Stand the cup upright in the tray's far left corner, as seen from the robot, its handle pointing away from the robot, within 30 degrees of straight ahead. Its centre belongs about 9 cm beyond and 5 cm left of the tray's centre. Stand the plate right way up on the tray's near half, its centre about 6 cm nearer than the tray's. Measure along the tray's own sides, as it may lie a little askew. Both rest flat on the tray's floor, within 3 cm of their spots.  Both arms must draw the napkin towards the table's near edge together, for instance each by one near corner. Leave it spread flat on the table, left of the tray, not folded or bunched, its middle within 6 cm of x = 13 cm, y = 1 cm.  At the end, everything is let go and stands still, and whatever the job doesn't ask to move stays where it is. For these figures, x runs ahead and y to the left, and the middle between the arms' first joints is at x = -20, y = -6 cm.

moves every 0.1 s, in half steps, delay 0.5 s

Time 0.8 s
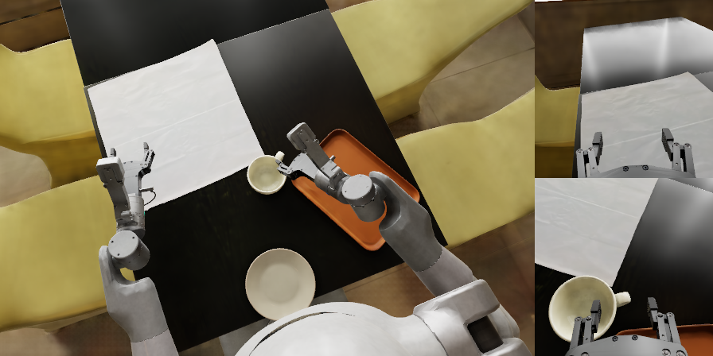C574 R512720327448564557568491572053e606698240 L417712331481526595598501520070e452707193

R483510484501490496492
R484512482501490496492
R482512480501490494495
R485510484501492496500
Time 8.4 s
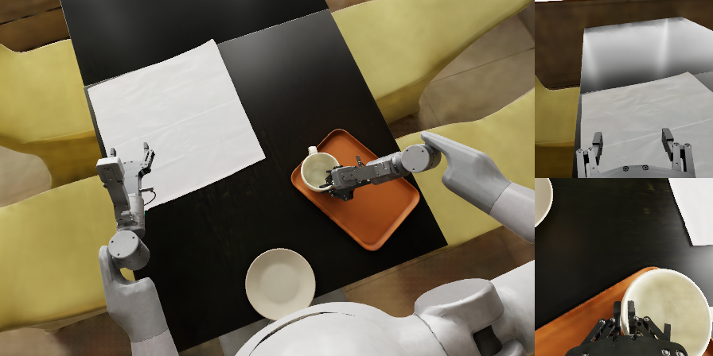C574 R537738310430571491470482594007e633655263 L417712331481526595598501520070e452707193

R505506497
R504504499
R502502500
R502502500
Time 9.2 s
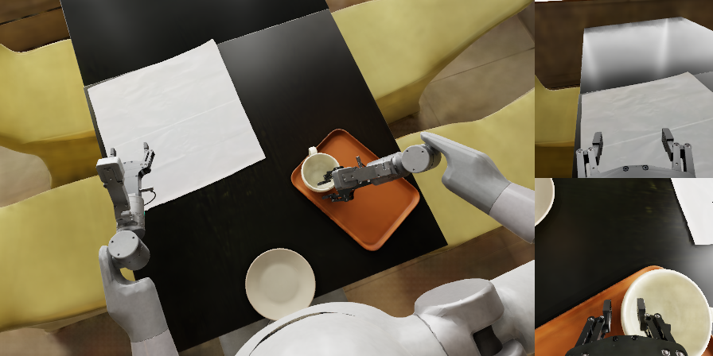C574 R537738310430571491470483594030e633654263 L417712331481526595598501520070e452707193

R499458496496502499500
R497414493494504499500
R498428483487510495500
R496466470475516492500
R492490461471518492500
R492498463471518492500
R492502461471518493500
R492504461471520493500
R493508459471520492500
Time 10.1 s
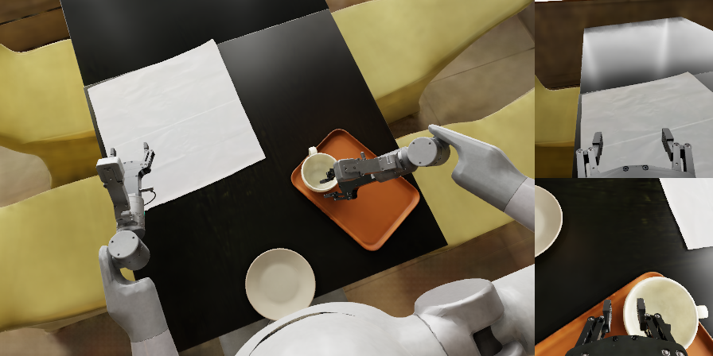C574 R537727307431572488476493597030e635647263 L417712331481526595598501520070e452707193

R493512459469518491500
R493512459469518493500
R490510461471518493500
R493512459471518492496
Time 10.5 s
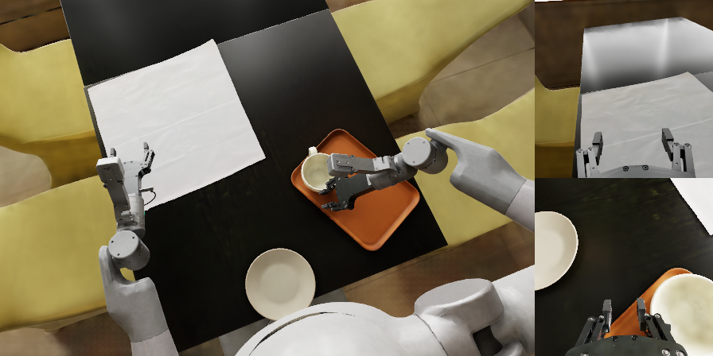C574 R536727300433572483491515598030e635646263 L417712331481526595598501520070e452707193

R489512459469520493500
R491512457469520493500
R491514457469518493500
R491514459469518491500
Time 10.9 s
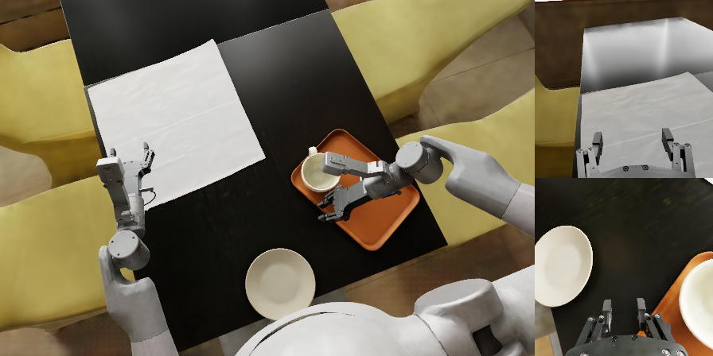C574 R534729293435572476507537593030e635647263 L417712331481526595598501520070e452707193

R492514461469518491500
R494512464473518494500
R494512470479516495500
R497510475483512494500
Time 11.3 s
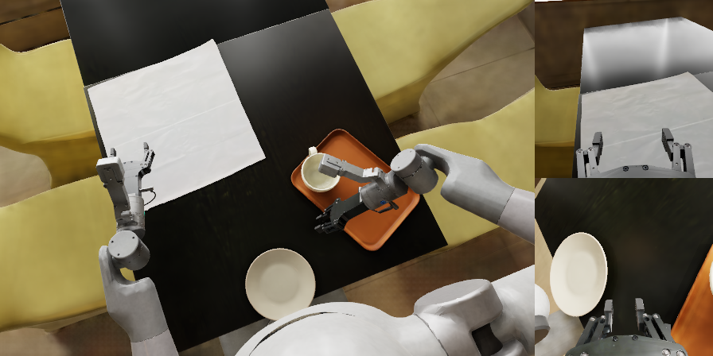C574 R533731285435570470522555580026e635650262 L417712331481526595598501520070e452707193

R497504485490506498500
R496502489492504498500
R495502487488506497500
R497504487488508497500
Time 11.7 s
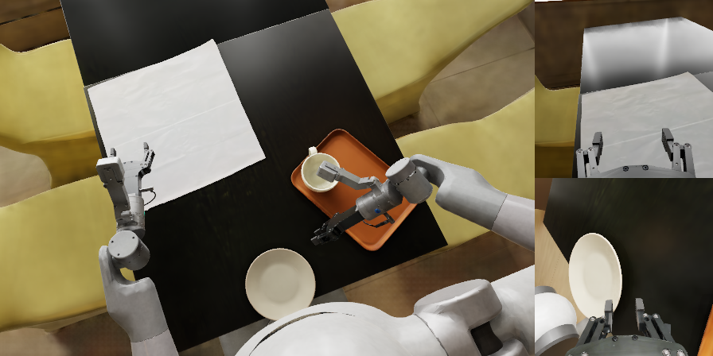C574 R531734278434566465535569563026e634653261 L417712331481526595598501520070e452707193

R497504487488508497500
R497506485488508497500
R498504489492504498500
R501502496
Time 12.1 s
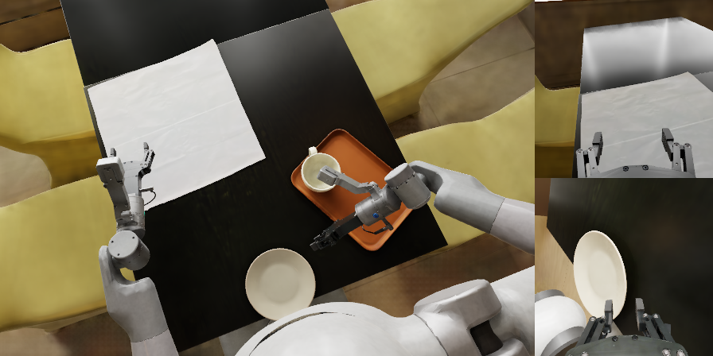C574 R531735274434565463540573555026e634654260 L417712331481526595598501520070e452707193

hold
hold
hold
R484522488
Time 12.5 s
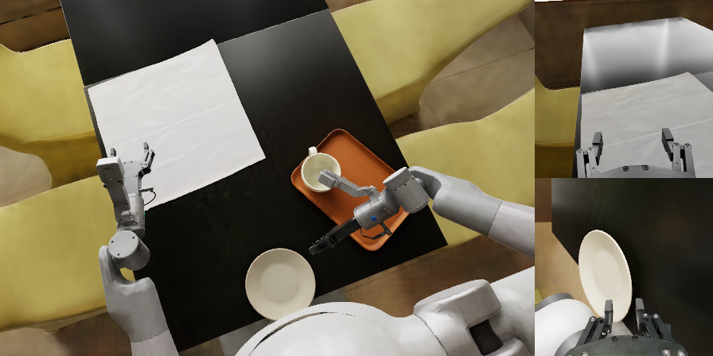C574 R530736272433563461544576547026e634656260 L417712331481526595598501520070e452707193

R470546477
R471540475
R474526480
R473524482
R474516480
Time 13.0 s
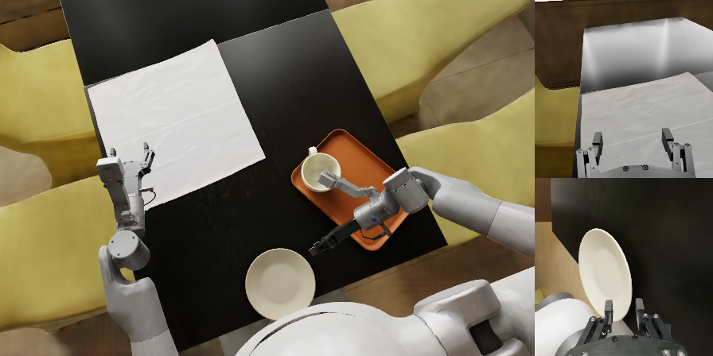C574 R530737271433563461545576547026e634657260 L417712331481526595598501520070e452707193

R479508485
R488502491500500500474
R493498494500500502474
R497496497500500502485e503492507
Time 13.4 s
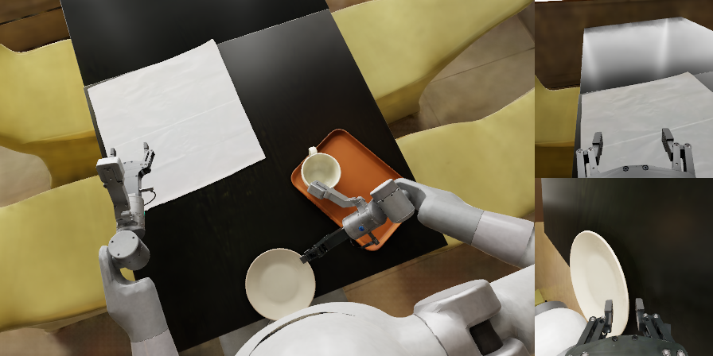C574 R524744267433563461545576546026e631665258 L417712331481526595598501520070e452707193

R498498498500500500494e503492507
R502500500500500498495
R502500500502500500495
R505472503
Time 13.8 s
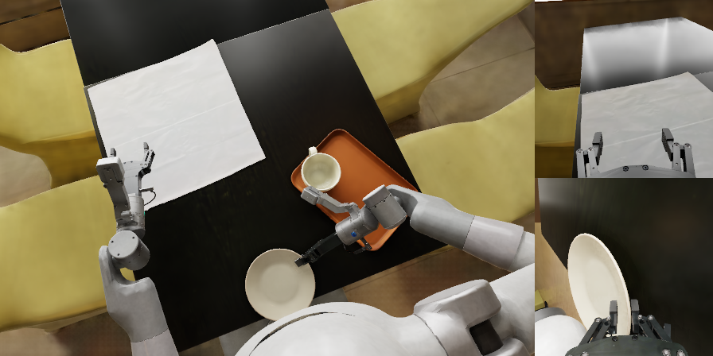C574 R521746265433563461545576546011e630669257 L417712331481526595598501520070e452707193

R508442508
R510428510
R510430510
R502456502
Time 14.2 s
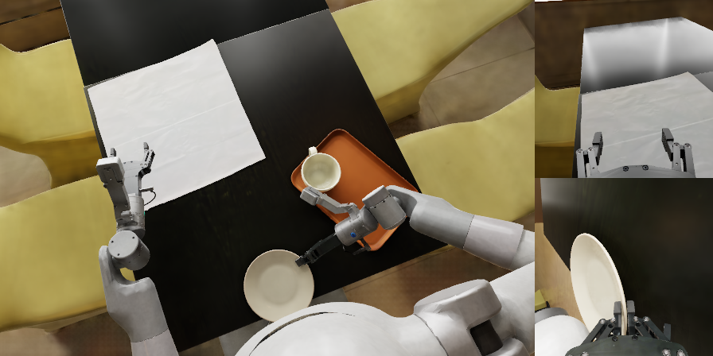C574 R521746264433563461545577546006e630668258 L417712331481526595598501520070e452707193

R498484500
R497494497
R497494497
R497494497
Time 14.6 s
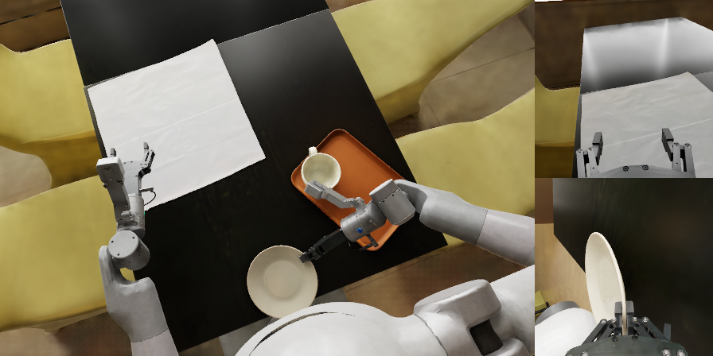C574 R523735266433563461545576546004e633661259 L417712331481526595598501520070e452707193

R497494497
R498494498
hold
hold
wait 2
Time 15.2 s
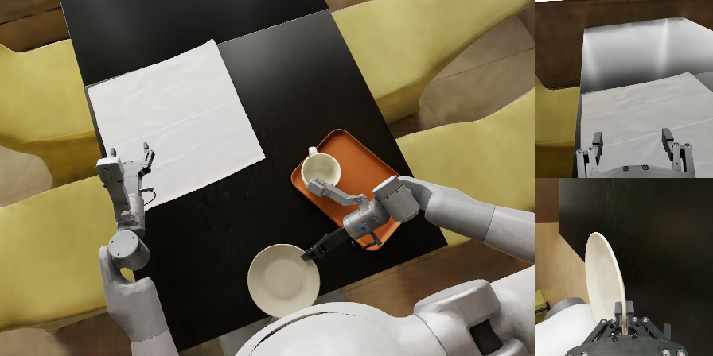C574 R523732266433563461545576547004e634658260 L417712331481526595598501520070e452707193

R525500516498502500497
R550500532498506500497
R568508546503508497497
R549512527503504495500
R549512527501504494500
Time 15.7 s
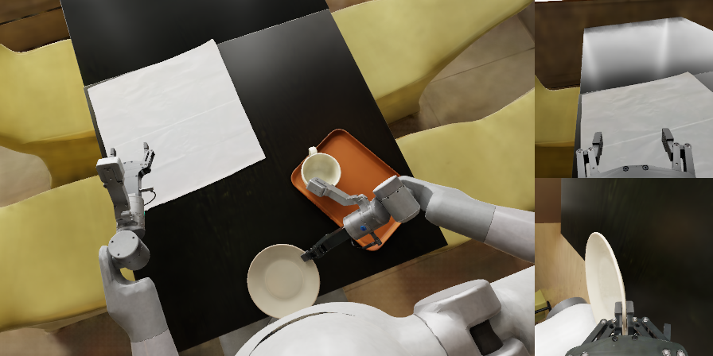C574 R523732266433563461545576546004e634656260 L417712331481526595598501520070e452707193

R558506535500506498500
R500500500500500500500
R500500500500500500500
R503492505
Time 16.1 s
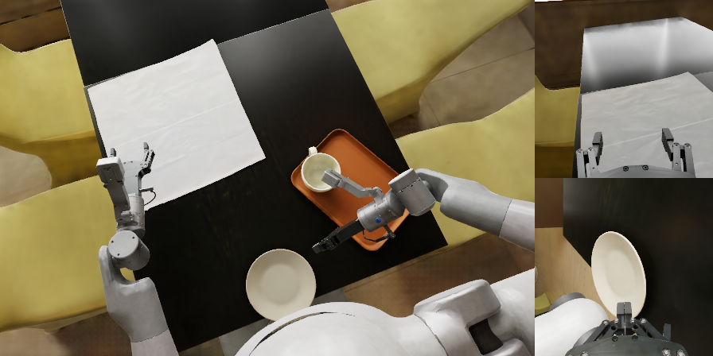C574 R531730271431562463545578544000e636648261 L417712331481526595598501520070e452707193

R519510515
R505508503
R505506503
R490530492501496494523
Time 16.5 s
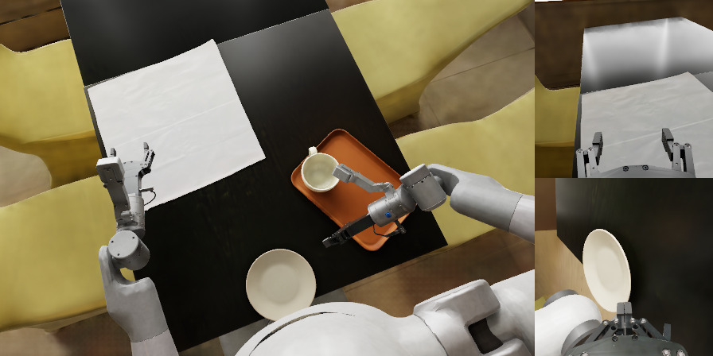C574 R535730273430561463545578543000e637643261 L417712331481526595598501520070e452707193

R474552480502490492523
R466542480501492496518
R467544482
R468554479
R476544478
